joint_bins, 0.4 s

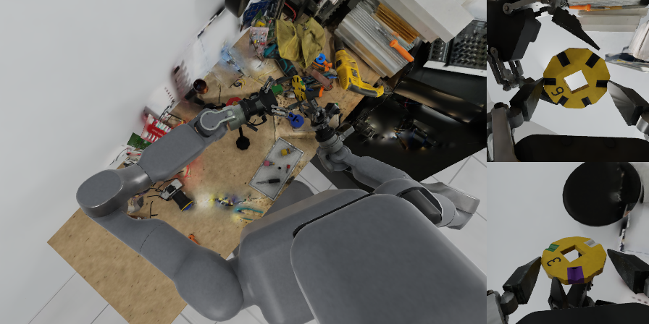R joints -91 45 10 114 117 23 -51, 398 -196 329, 83 27 49, 50 0 -86, 88. L joints -18 -57 78 -99 108 21 -20, 401 -190 333, 0 -100 -1, 100 0 1, 81. Camera 172 95 1094, 11 -5 -99, -39 -92 0

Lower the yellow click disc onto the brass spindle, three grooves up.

127 131 131 128 125 125 130 254 128 128 128 128 128 128 128 117
